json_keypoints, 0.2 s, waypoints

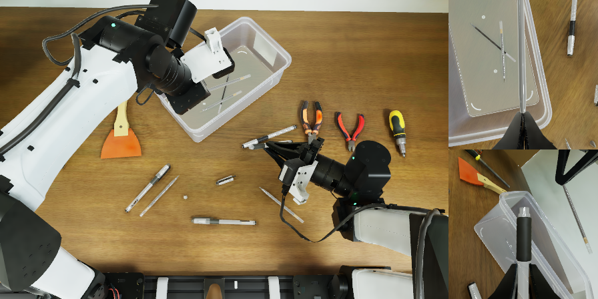R 275 -104 142, 49 86 -14, 62 -23 75, 10. L 366 45 198, 26 -33 -91, -86 -50 -7, 1. Camera 39 -1 747, 36 -1 -93, 1 -100 1
{"right": {"points": [216.3, -206.9, 159.5, 265.9, -100.3, 131.0, 284.7, -107.3, 153.4]}, "left": {"points": [334.3, 84.3, 307.3, 356.7, 39.8, 197.6, 375.0, 50.4, 199.1]}}

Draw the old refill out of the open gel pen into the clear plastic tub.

{"right": {"points": [216.3, -206.9, 159.5, 269.0, -101.5, 134.7, 281.5, -106.2, 149.7]}, "left": {"points": [379.1, 96.1, 260.1, 402.8, 38.3, 157.1, 420.0, 48.4, 157.3]}}
